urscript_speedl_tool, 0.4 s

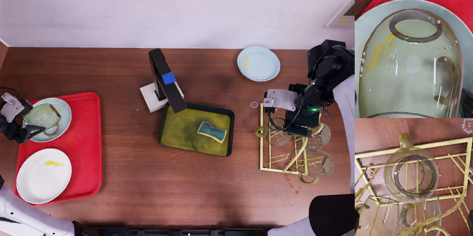R 330 518 201, 12 99 0, 30 -4 95, 95. L -522 640 237, 34 85 40, 73 3 -68, 95. Camera 707, 0 93 36, 100 0 0

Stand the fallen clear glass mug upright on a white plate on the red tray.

speedl(in_tool([0.000, 0.000, 0.000, 0.00, 0.00, 0.00]), a=5) # right
rq_move(0) # right
speedl(in_tool([-0.007, -0.001, 0.024, 0.00, 0.00, 0.00]), a=5) # left
rq_move(0) # left
